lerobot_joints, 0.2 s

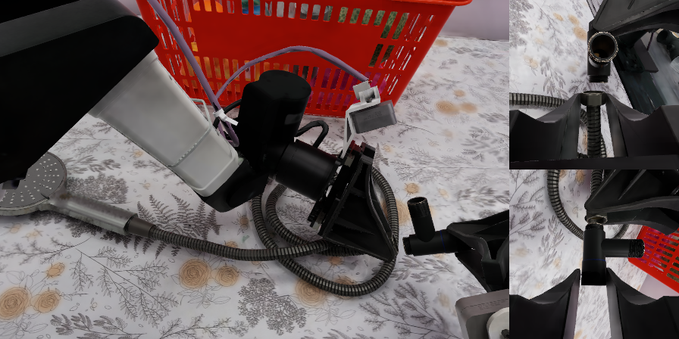R joints 20 34 25 -39 -27 -100, 190 -187 110, 40 62 -68, 59 39 70, 26. L joints -44 127 60 53 69 -23, 208 -123 70, -39 -92 -9, -78 28 56, 27. Camera -7 18 455, 62 4 -78, 9 -100 2
{"right_j1.pos": 20.3, "right_j2.pos": 34.4, "right_j3.pos": 24.6, "right_j4.pos": -39.0, "right_j5.pos": -26.9, "right_j6.pos": -100.0, "right_grip.pos": 29, "left_j1.pos": -44.4, "left_j2.pos": 126.6, "left_j3.pos": 60.5, "left_j4.pos": 52.8, "left_j5.pos": 68.7, "left_j6.pos": -22.7, "left_grip.pos": 30}

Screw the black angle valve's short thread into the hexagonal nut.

{"right_j1.pos": 20.3, "right_j2.pos": 34.4, "right_j3.pos": 24.6, "right_j4.pos": -39.0, "right_j5.pos": -26.9, "right_j6.pos": -100.0, "right_grip.pos": 0, "left_j1.pos": -45.5, "left_j2.pos": 126.6, "left_j3.pos": 62.2, "left_j4.pos": 52.7, "left_j5.pos": 68.5, "left_j6.pos": -23.4, "left_grip.pos": 0}
